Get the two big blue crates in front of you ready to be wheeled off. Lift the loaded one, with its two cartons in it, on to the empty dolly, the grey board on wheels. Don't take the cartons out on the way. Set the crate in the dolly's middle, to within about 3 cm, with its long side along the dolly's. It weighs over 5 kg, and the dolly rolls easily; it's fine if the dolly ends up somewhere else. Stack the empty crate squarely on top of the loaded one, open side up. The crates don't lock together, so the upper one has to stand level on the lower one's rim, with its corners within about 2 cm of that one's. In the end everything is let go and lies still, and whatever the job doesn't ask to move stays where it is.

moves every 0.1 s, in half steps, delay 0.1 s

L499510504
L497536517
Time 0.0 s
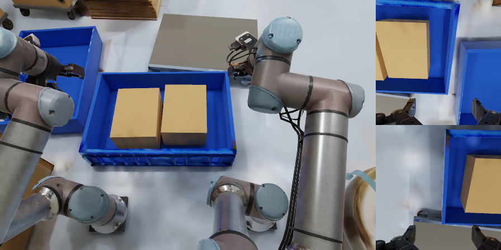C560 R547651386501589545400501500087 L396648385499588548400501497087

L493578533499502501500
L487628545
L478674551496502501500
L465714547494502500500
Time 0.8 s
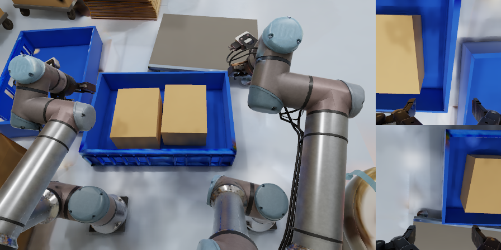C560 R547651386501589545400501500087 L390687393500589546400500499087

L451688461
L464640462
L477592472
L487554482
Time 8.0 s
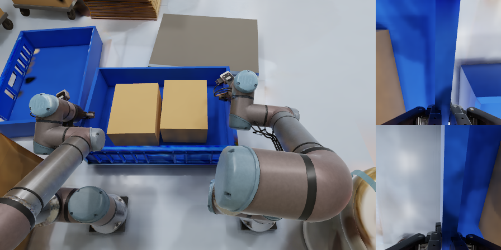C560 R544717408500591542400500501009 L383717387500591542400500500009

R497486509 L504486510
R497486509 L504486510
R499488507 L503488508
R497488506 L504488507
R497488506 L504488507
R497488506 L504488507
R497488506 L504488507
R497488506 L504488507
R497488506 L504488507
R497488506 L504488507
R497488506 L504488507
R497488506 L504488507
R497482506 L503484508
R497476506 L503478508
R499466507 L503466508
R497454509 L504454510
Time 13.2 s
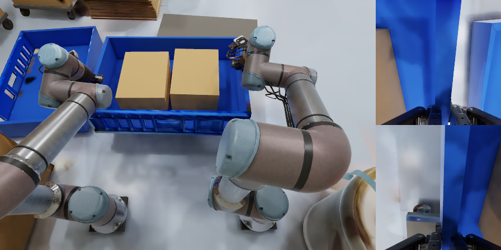C560 R557694435501591542400499504009 L395694418501591542400500503009

R519484546504502499491 L525486555
R520484545 L523486553
R519486544 L523486553504502499491
R520486545 L523486553
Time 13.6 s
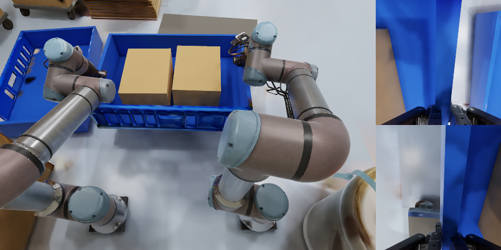C560 R560694439502591542400500504009 L398694423501591542400499503009

R520486545 L523486553504502499491
R520486545 L525486555
R520486545 L525486555
R520484545 L525486555504502499491
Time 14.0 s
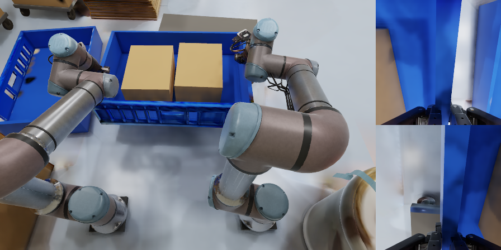C560 R562694444502590543400500505009 L400694429501591542400500504009

R519484546 L523486553
R519484546503502500491 L523486553
R519486544 L523486553
R519486544 L523486553504502499491
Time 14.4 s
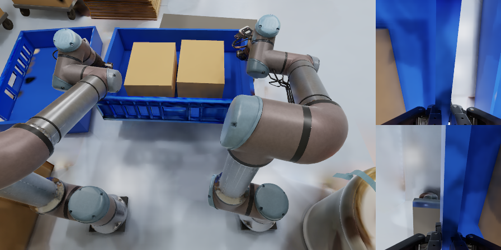C560 R564694449502590543400500505009 L402694434502591542400500505009

R519486544 L523484553
R520486545 L525484555
R520486545 L525484555
R520486545 L525486555504502499491
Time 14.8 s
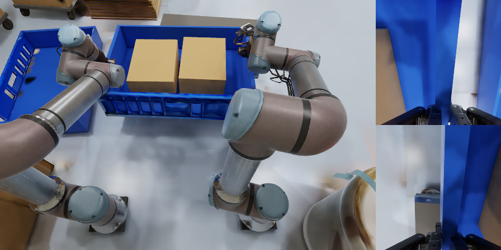C560 R567694453503590543400500506009 L404694440502591542400500505009

R520486545 L523486553
R519486544 L523486553
R519486544503502500491 L523486553
R520486542 L525486552504502499491
